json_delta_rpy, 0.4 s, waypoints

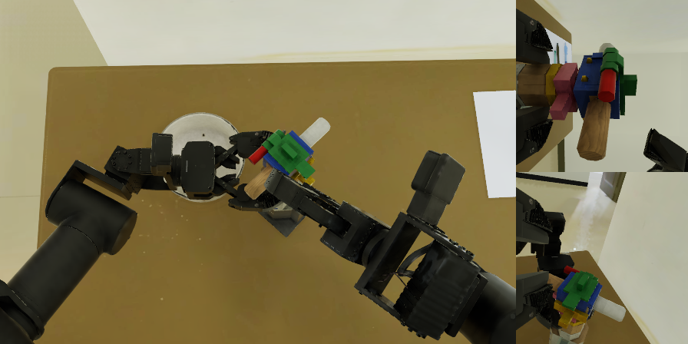R 358 -74 350, 65 53 -54, -15 -62 -77, 33. L 417 -87 198, -9 -100 -2, -100 9 -1, 47. Camera 154 -16 1156, 27 -3 -96, -10 -100 0

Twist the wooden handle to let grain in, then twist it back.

{"right": {"position": {"x": -3.5, "y": -18.0, "z": 8.6}, "rotation": {"roll": -7.0, "pitch": -13.8, "yaw": 8.0}, "grip": 0.41}, "left": {"position": {"x": 0.6, "y": 0.5, "z": 0.0}, "grip": 0.03}}
